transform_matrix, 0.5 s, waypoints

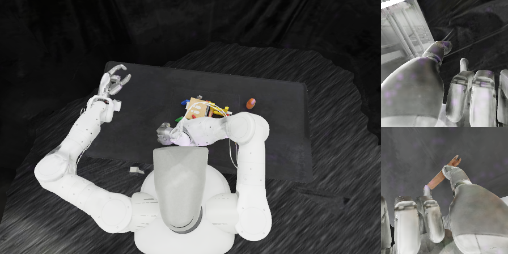R 372 101 98, 51 4 -86, 7 -100 0, 38, tips -47 -73 200, -46 -121 201, -24 -78 98, -3 -82 92, 18 -87 80. L 595 279 329, 52 -85 -5, 85 52 -11, 32, tips -46 73 197, -45 112 197, -25 75 101, -5 78 96, 15 80 86. Camera 42 -27 1288, 30 1 -96, 2 -100 -1
right matrix: 0.857 0.072 0.509 0.372 0.062 -0.997 0.037 0.101 0.511 0.000 -0.860 0.098; gripper: 0.038; thumb: -0.047 -0.073 0.200; index: -0.046 -0.121 0.201; middle: -0.024 -0.078 0.098; ring: -0.003 -0.082 0.092; little: 0.018 -0.087 0.080
left matrix: -0.117 0.846 0.520 0.595 -0.016 0.522 -0.853 0.279 -0.993 -0.108 -0.048 0.329; gripper: 0.032; thumb: -0.046 0.073 0.197; index: -0.045 0.112 0.197; middle: -0.025 0.075 0.101; ring: -0.005 0.078 0.096; little: 0.015 0.080 0.086

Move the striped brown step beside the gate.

right matrix: 0.857 0.073 0.509 0.372 0.063 -0.997 0.038 0.101 0.511 -0.001 -0.860 0.098; gripper: 0.000
left matrix: -0.096 0.823 0.559 0.610 -0.113 0.549 -0.828 0.286 -0.989 -0.143 0.040 0.353; gripper: 0.034; thumb: -0.045 0.073 0.197; little: 0.015 0.081 0.086
